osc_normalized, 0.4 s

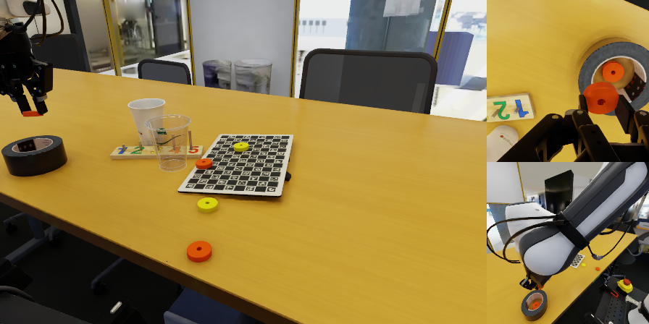R 438 275 137, 6 -4 -100, -23 97 -5, 35. Camera -6 -369 332, 83 34 -44, 37 -93 -1

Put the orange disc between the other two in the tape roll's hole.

[-0.023, 0.062, -0.309, 0.010, 0.037, 0.157, 1.00]
